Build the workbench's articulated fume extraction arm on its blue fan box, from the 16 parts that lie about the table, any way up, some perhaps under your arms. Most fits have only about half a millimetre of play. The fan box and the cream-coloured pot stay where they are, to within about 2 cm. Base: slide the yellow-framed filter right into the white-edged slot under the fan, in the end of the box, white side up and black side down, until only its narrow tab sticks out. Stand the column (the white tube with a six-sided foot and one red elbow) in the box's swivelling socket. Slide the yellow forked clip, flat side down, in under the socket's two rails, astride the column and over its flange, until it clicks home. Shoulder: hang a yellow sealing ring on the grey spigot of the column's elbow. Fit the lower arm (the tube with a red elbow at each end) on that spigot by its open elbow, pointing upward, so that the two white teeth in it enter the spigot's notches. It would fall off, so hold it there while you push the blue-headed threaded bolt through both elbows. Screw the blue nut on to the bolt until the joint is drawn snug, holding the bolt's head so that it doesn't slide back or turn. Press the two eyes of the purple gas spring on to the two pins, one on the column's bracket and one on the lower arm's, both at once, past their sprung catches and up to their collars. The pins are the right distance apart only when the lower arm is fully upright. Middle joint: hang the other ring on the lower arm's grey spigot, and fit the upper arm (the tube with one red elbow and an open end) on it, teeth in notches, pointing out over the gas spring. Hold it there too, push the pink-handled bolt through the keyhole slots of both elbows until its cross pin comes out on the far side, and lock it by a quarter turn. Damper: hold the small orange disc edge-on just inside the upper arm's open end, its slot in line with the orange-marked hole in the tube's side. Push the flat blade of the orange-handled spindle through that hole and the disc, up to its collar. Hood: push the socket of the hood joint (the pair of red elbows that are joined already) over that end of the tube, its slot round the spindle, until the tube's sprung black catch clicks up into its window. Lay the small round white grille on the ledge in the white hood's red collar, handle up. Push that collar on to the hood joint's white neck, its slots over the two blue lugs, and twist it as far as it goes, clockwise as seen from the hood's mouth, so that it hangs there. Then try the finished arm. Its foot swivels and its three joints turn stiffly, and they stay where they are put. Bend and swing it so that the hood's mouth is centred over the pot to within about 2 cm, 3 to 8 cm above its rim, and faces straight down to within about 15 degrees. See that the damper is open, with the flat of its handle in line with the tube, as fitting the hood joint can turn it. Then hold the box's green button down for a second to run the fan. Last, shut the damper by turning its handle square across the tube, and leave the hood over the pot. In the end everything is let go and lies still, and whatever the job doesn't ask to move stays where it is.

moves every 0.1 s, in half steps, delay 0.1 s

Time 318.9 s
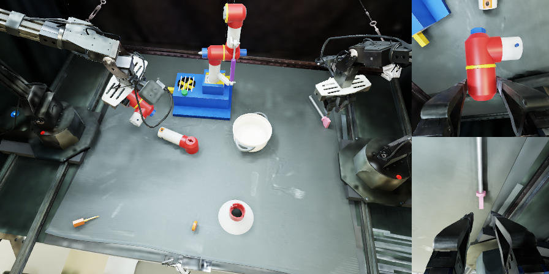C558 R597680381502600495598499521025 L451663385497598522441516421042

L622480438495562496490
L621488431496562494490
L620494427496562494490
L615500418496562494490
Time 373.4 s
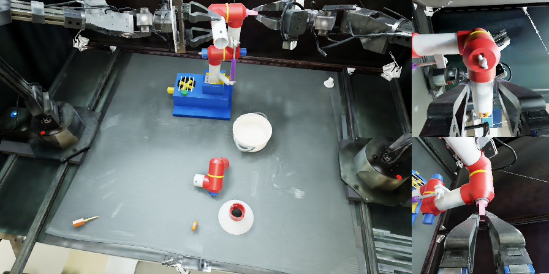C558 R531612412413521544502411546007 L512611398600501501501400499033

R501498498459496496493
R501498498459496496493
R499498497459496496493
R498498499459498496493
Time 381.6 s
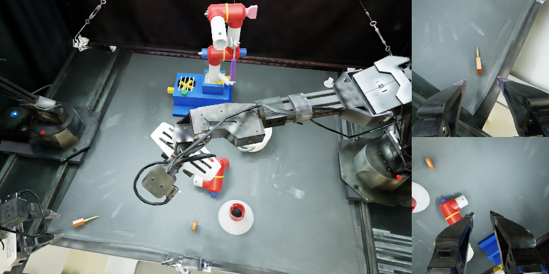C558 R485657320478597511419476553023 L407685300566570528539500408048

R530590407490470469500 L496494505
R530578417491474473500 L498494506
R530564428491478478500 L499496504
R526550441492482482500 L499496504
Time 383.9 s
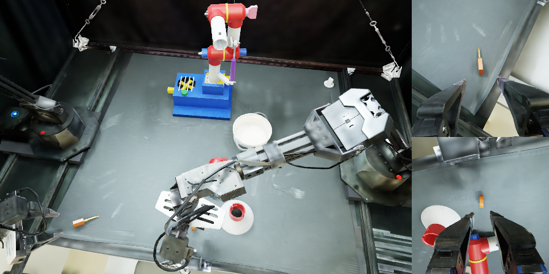C558 R491682300499600500406499534023 L407684301566570529540500408048

R503530503
R502528505
R502526505
R502530505
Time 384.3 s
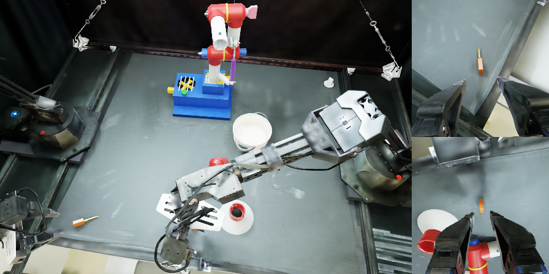C558 R491686300499600499406499534023 L407684301566570529540500408048

R502526505
R502524505
R504524506
R502520505
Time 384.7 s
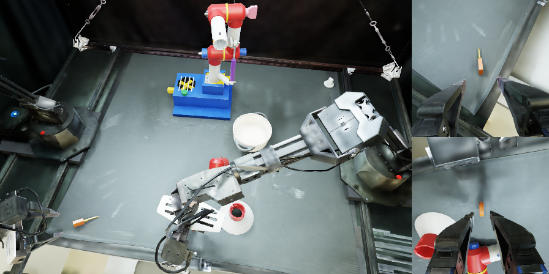C558 R491688300499600499406499534023 L407684301566570529540500408048

R502516505
R504514506
R502512505
R502510505
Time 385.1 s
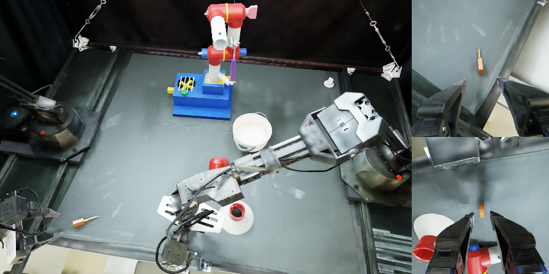C558 R491689300499600499406499534023 L407684301566570529540500408048

R502512505
R502508505
R501506504
R499504504
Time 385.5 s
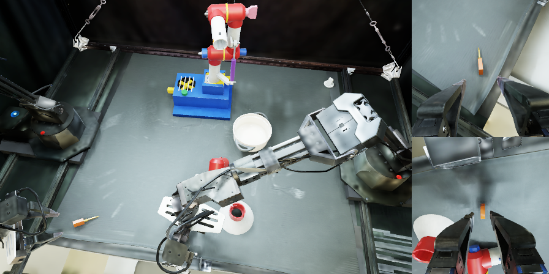C558 R491690300500600500406500534023 L407684301566570529540500408048

R499502504
hold
hold
hold
R500498500500500500476
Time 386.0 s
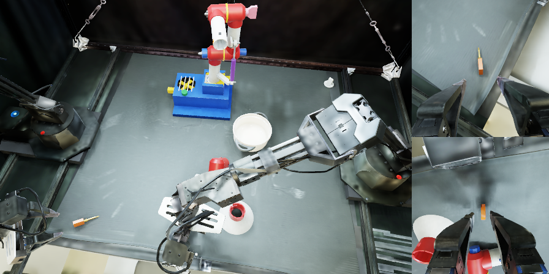C558 R492690300500600500406500534023 L407684301566570529540500408048

R499498502500500500476
R497498501500500500489
R500498500500500500495
R500500500500500500495
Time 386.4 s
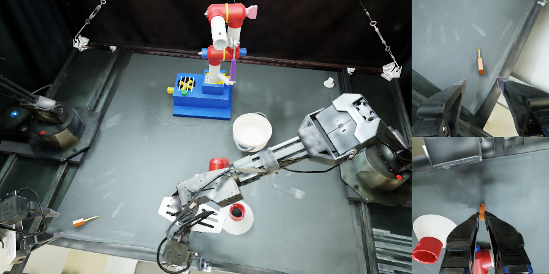C558 R492690300500600500406500534006 L407684301566570529540500408048

R498498499499500502495
hold
hold
hold
hold
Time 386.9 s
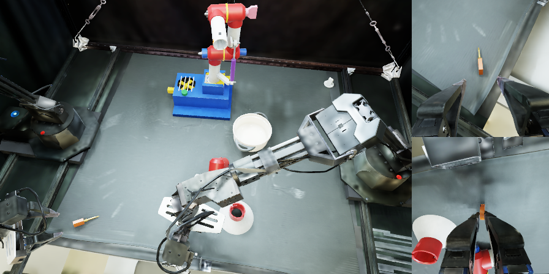C558 R491690300500600500406500534006 L407684301566570529540500408048

L511516504499500497479
L521528508499500496479
L523530508501498496488
L523530513
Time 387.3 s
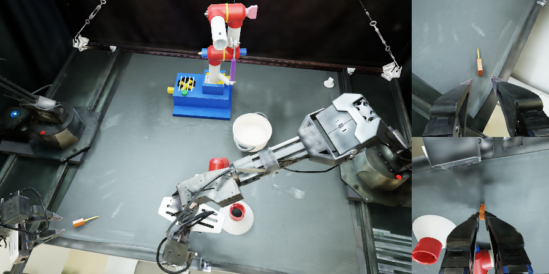C558 R491690300499600500406500534006 L408687301567569528540498408027

L523526513
L523524513
L517518511
L514516507
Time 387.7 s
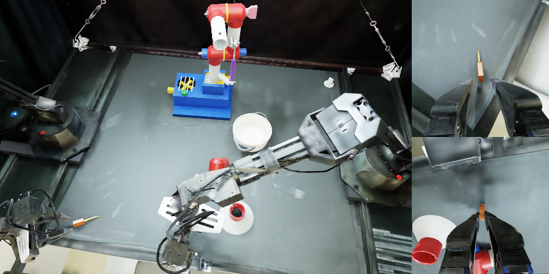C558 R491690300499600500406499534006 L411690302567569528540498408027

L514514509
L514514509
L514514509
L511512506
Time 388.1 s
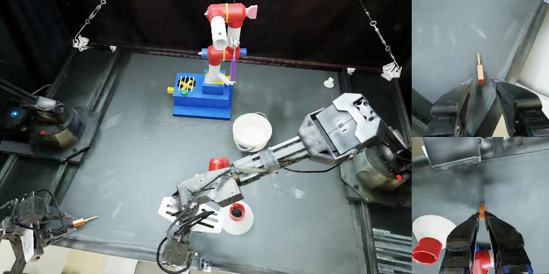C558 R491690300499600500406499534006 L412691303567569528540498408027

L512512507
L512514509
L510512508
L507510509
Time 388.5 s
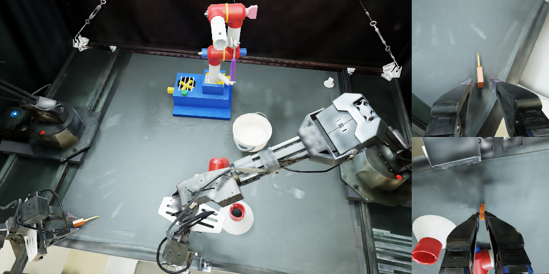C558 R491690300499600500406499534006 L413692303567569528540498408027

L506508506
L504506506
L506506506
L506506506
L503504503
L501502503
